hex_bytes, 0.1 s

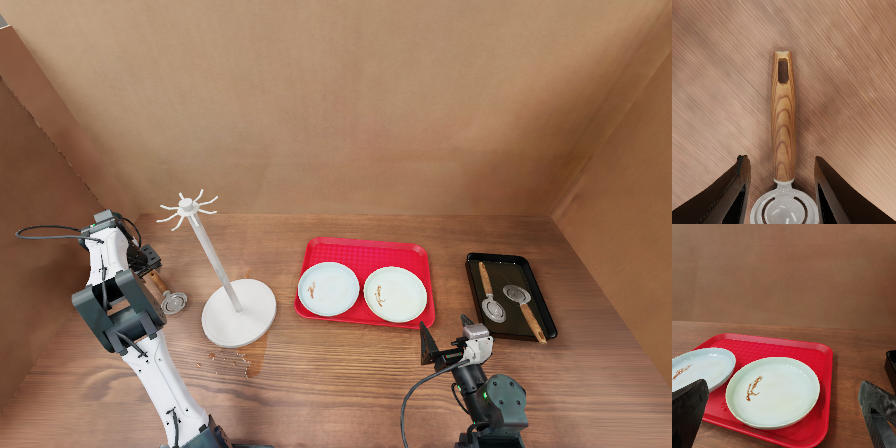R 230 624 286, -17 3 99, 98 4 17, 95. L -557 731 496, -13 97 19, 69 -5 72, 42. Camera 808, -1 72 69, 100 1 0

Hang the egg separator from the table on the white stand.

8008008008008008000008057FE82B8008008008F1
